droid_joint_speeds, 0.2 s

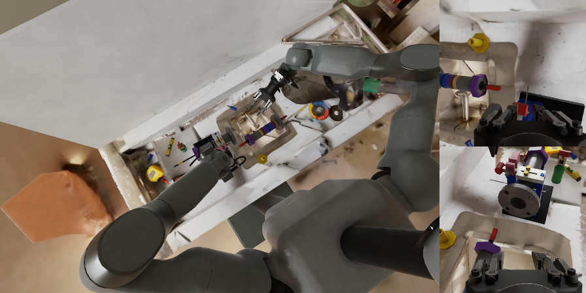R joints 32 40 -92 77 49 10 -62, 470 -145 168, -17 62 -77, 96 27 0, 46. L joints 115 61 -56 -123 6 -4 23, 347 100 181, 8 -26 -96, -8 96 -26, 25. Camera 264 182 1069, 16 -9 -98, -52 -85 0

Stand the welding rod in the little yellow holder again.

[0.00, -0.01, 0.00, 0.00, 0.00, 0.01, 0.00, 0.49, 0.31, 0.15, 0.12, 0.03, 0.63, 0.20, -0.23, 0.73]
